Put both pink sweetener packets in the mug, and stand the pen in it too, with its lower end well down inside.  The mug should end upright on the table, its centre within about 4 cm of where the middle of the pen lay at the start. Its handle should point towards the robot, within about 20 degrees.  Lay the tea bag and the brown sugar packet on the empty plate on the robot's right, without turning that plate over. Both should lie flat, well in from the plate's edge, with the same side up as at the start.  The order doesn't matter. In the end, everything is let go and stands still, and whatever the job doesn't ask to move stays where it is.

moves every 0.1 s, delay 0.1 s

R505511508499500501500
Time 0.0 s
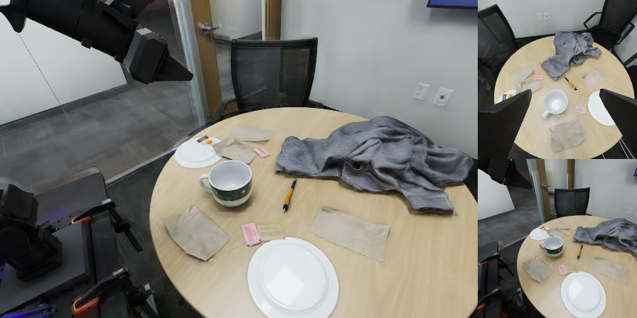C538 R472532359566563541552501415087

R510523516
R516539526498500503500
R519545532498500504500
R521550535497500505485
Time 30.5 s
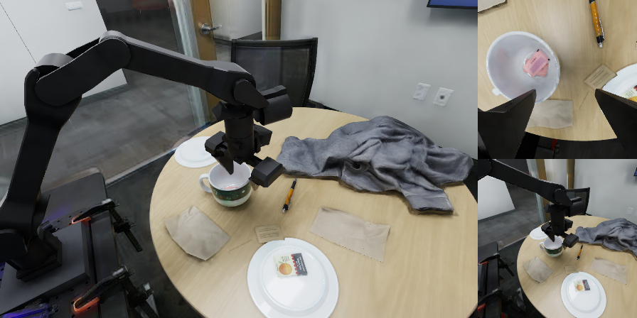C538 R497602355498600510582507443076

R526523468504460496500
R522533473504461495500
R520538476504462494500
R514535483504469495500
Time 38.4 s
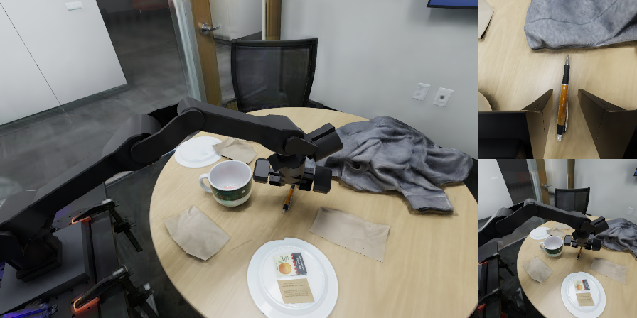C538 R526621372512588545596501472031

hold
R499508499
R498518498
R498518499
R499515498
R499510500
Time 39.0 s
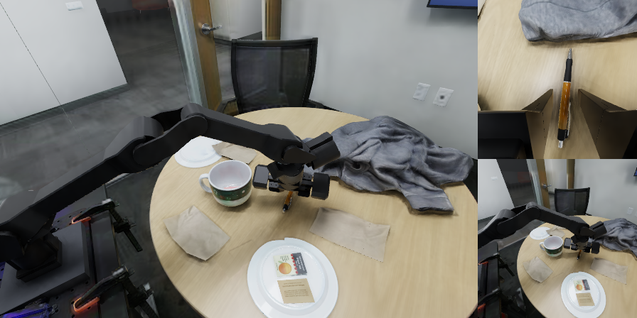C538 R526627372512588545596501472031

R500509500
R500505500500500499469
R500502500500500499469
R500500500500500500483
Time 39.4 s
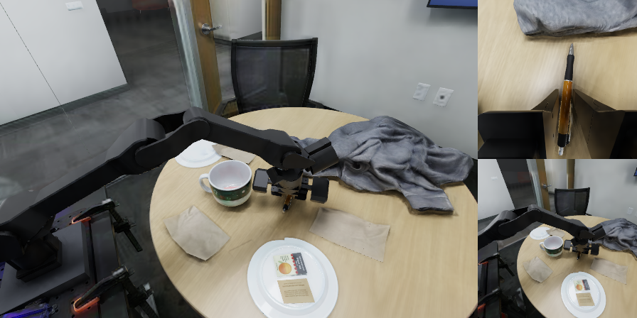C538 R526629372513588546596500472009

R500499500500500500492
R500499500500500500492
R499501500500500500492
hold
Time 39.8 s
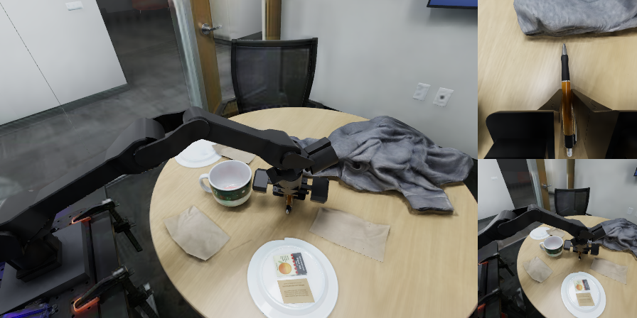C538 R526629372513588545596501472009

hold
R500483500
R499467500
R500447500
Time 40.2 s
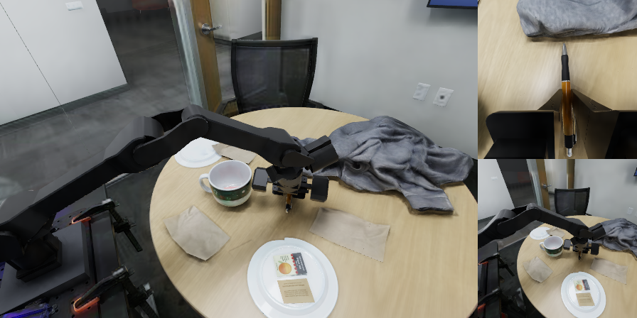C538 R526623371513588545596501472009

R499438500
R499433500501501498492
R499432500502502495492
R492437500498502494492
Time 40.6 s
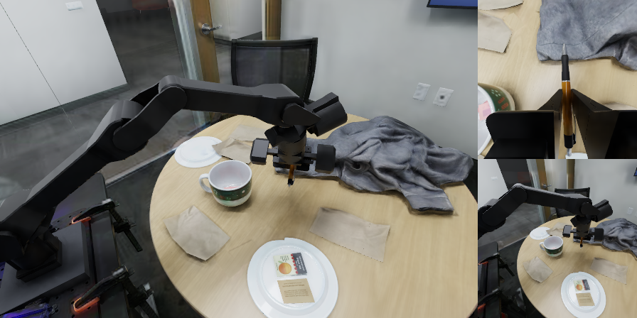C538 R526597372516587546596498471009

R483444498494501496492
R461467497479496501492
R444487495466493506492
R433498495458491508492
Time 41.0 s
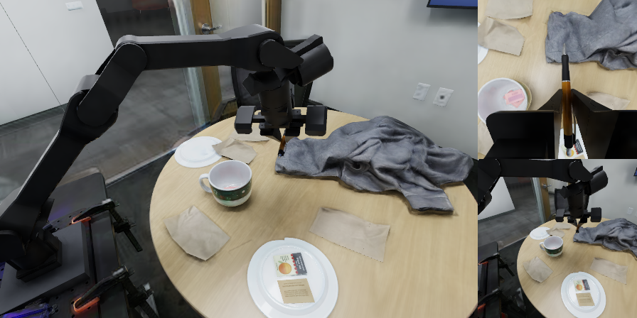C538 R512582370515596523597490478009

R432498494459492508492
R441505494463493504492
R448514495467493502492
R468525497479496503492
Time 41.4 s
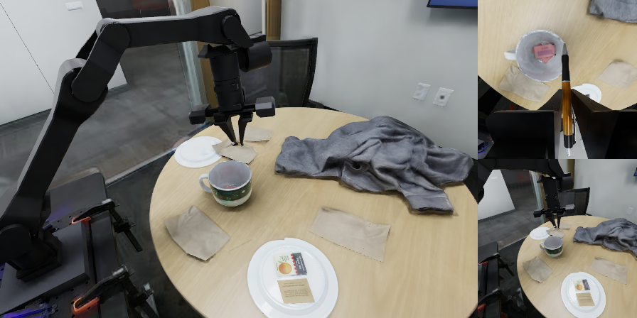C538 R488584369509596473599490495009

R485530498491500504492
R496519498498502503492
R499507500
hold
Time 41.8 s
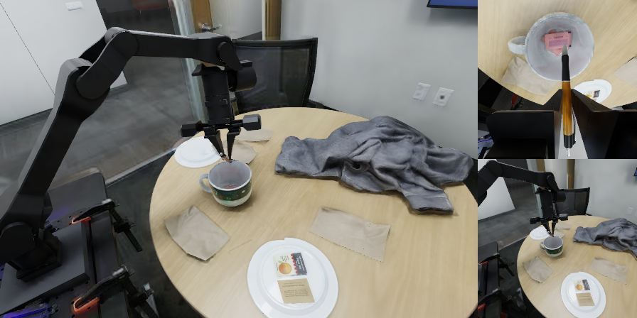C538 R484591368505594465600493495009

hold
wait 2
R500514499
R500527499
R500538499
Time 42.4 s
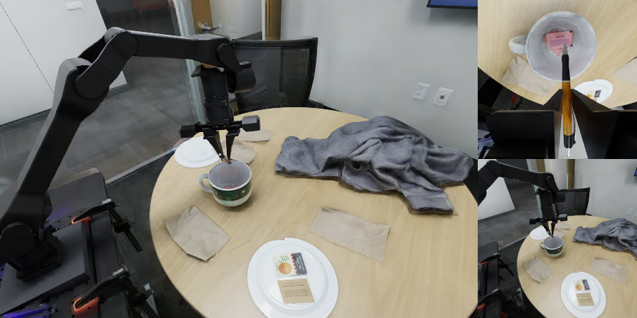C538 R484596368506594465600492495009

R500539499
R500532499501500500492
R500524499
R500518500
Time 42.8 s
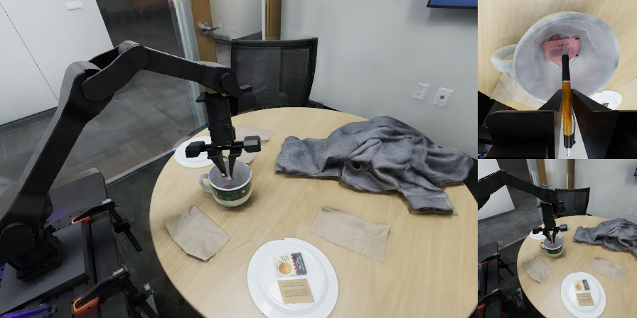C538 R484608368506594466600492495009

R500516500
R499509501500500500519
R499504500500500500519
R499501500500500500518
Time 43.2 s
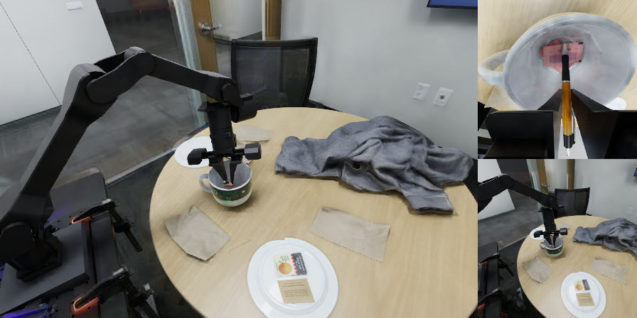C538 R484612368506594466600492495029

hold
hold
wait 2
R500490500502507497500
R500480500504513494500
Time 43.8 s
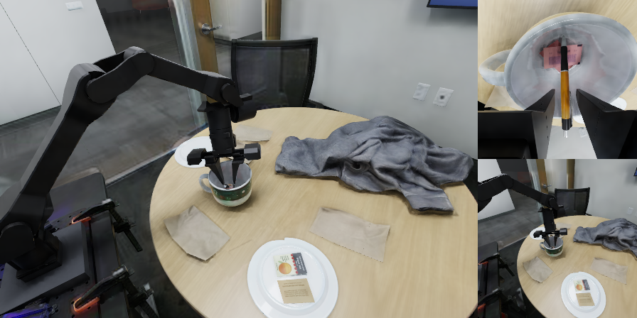C538 R484611368506594466599491493027

R501477502509524487500
R501480503511531484500
R501486508513535483500
R502490511514535484500
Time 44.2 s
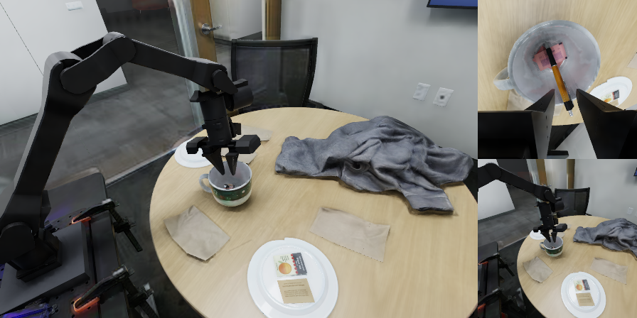C538 R484603369514596475585476453027

R501496515515535485500
R502500519516535486500
R503503523518535488510
R503504524519535489510
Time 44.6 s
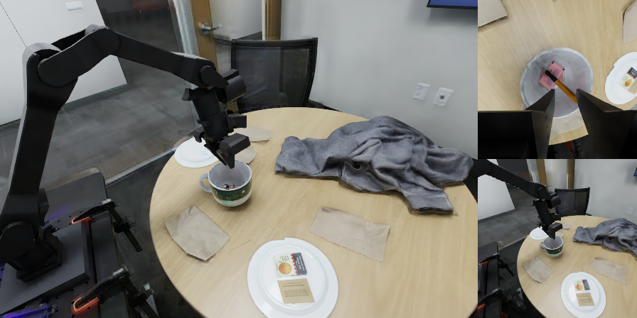C538 R485602376524596487547477415032

R503505524519534491500
R503504523519533491500
R503504518515525493500
R502503512511518495500
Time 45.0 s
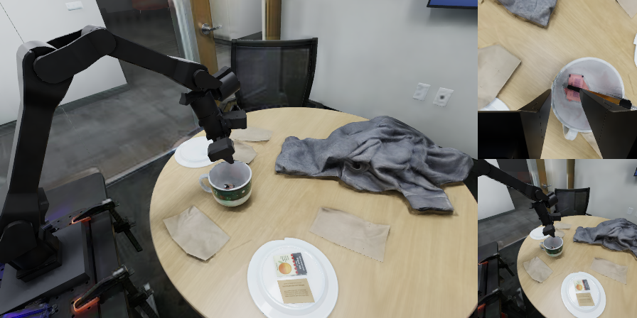C538 R486604385532595498503497400036

R501501506505508498500
R500501502502503500500
hold
hold
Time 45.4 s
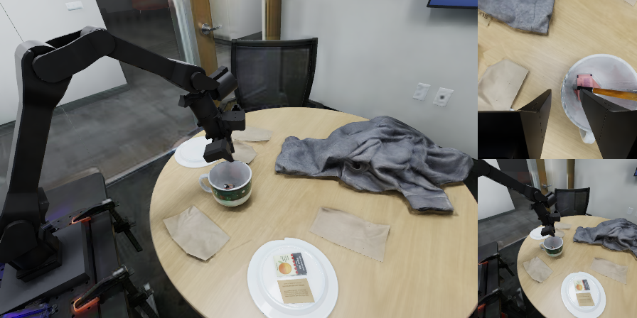C538 R486605387534594500496501400036

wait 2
R502512500
R503525501499500500500
R502531500
R501528500
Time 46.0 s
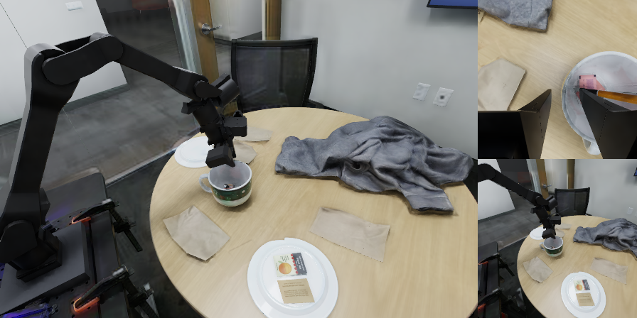C538 R487612387533594499496501400036

R500515500500500500465
R499505501500500500465
R500500500500500500479
hold
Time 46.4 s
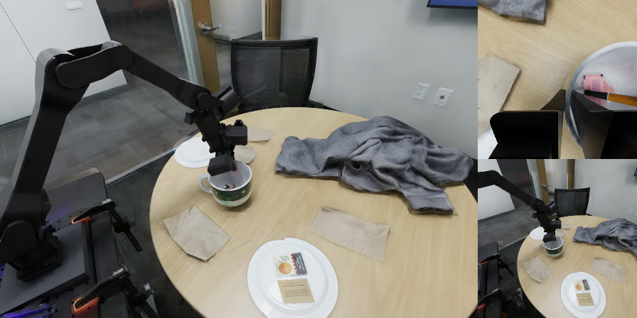C538 R487616387533594499496501400005

hold
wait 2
R502486500
R503473500500499499496
R519473501500489499496
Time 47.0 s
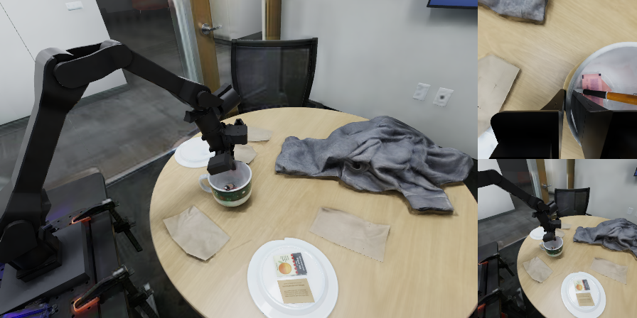C538 R487612387533594499496500400005

R534480500500480499496
R545489497499472499496
R548493496499470498496
R549497496500470498496
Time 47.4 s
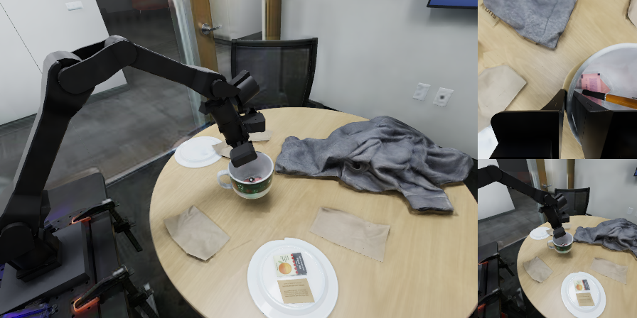C538 R503608386532594510530500405005

R549499495500471499496
R538505495500478499496
R527511497500484499496
R513514500500492499496
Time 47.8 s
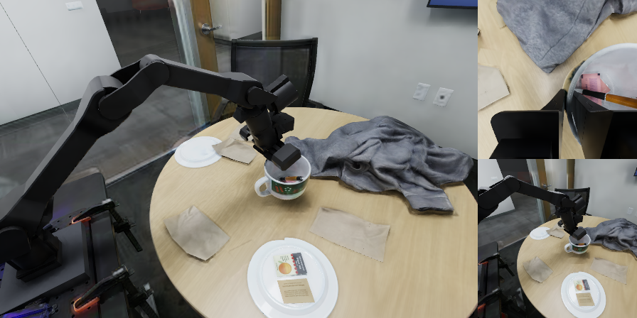C538 R518611384528594520557501418005

R506514501
R502511501
R501508500
R501504500
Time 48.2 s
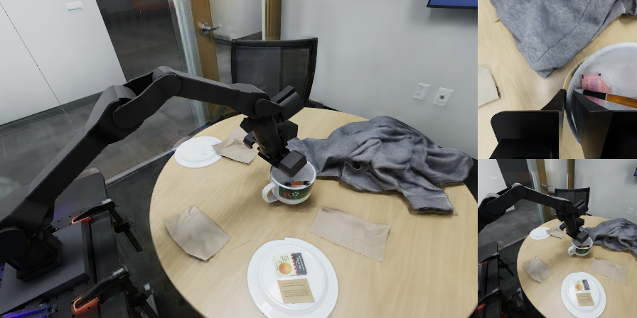C538 R519615384528594522560501420005

R500503500
hold
R499502499
hold
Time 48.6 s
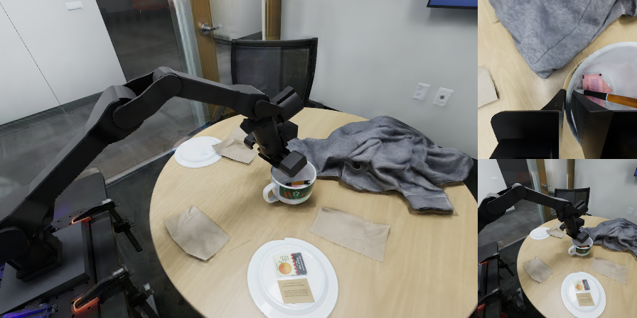C538 R520615384528593522560500420005

R499502499
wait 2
R500501500500501501526
R500501500500501501526
R500500500500500500522
R501497501
R499485500
